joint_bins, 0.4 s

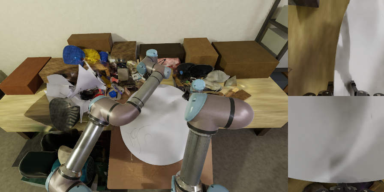R joints 75 -61 104 -167 -81 34, 745 -328 437, 58 -1 -82, 59 70 41, 0. L joints 58 -29 23 -85 -94 -126, 793 -62 479, -2 -6 -100, -100 -8 2, 29. Camera -117 -4 1304, 70 2 -72, 0 -100 -3

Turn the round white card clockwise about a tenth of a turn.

127 128 129 127 129 129 0 127 133 119 133 129 129 0
